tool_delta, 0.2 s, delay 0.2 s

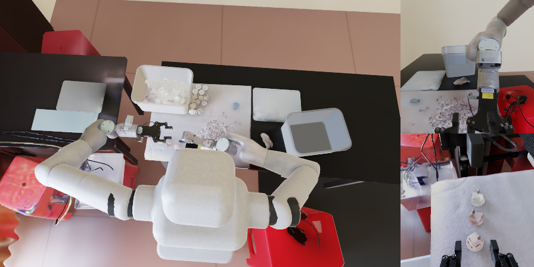R -73 1170 308, -80 58 18, 22 0 98, 39. L -123 1051 338, 100 -1 -5, -5 0 -100, 39. Camera 1219, 1 95 30, 100 -2 0

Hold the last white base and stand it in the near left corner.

R518500479500501500501 L500500500500500500501
